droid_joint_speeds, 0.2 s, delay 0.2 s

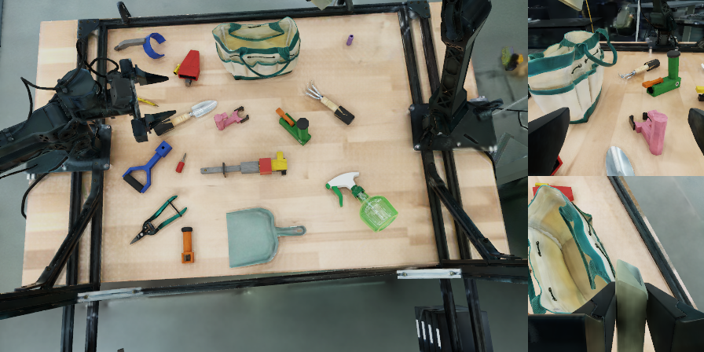R joints -43 112 119 -71 -13 -12, 287 -101 251, 13 46 -88, 89 -45 -10, 18. L joints 30 15 0 3 19 6, 72 218 150, 18 -97 -18, -98 -18 -4, 80. Camera -319 11 986, 22 -1 -98, -6 -100 -1

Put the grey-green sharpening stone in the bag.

[0.41, 0.12, -0.08, 0.49, -0.15, -0.29, 1.00, 0.00, 0.00, 0.00, 0.00, 0.00, 0.00, 0.00]
